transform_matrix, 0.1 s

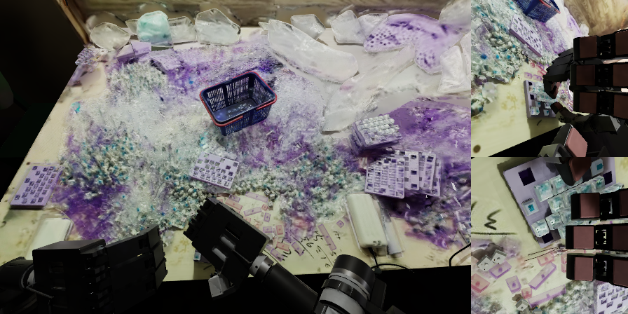R 310 33 31, -15 71 -68, 98 4 -18, 20, tips -21 93 160, -31 109 139, -40 132 118, -40 151 93. L 238 158 150, -54 -73 -42, -64 68 -35, 31, tips -19 -100 155, -32 -131 149, -39 -149 123, -38 -168 97. Camera 215 1 619, 53 -3 -85, -3 -100 2
right matrix: 0.102 0.984 -0.148 0.310 0.698 0.035 0.715 0.033 0.708 -0.177 -0.683 0.031; gripper: 0.020; thumb: -0.021 0.093 0.160; index: -0.031 0.109 0.139; middle: -0.040 0.132 0.118; ring: -0.040 0.151 0.093
left matrix: -0.543 -0.642 -0.542 0.238 -0.084 0.683 -0.726 0.158 0.836 -0.348 -0.424 0.150; gripper: 0.031; thumb: -0.019 -0.100 0.155; index: -0.032 -0.131 0.149; middle: -0.039 -0.149 0.123; ring: -0.038 -0.168 0.097

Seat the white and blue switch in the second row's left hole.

right matrix: 0.103 0.984 -0.147 0.310 0.697 0.034 0.716 0.033 0.709 -0.176 -0.683 0.041; gripper: 0.019; ring: -0.040 0.151 0.094
left matrix: -0.542 -0.642 -0.542 0.238 -0.084 0.683 -0.726 0.158 0.836 -0.348 -0.424 0.150; gripper: 0.030; thumb: -0.020 -0.100 0.156; middle: -0.039 -0.148 0.123; ring: -0.038 -0.167 0.097
